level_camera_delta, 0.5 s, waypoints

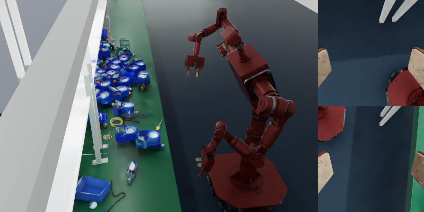R 257 1097 2029, -16 88 -44, -94 -26 -19, 74. L 242 1290 1226, -29 96 -1, 1 1 100, 74. Base. Head 0 46. Camera 1301, 0 56 83, 100 0 0

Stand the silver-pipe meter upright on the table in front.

R500500500500500500500 L489425513501505496500 B500500499 E500500
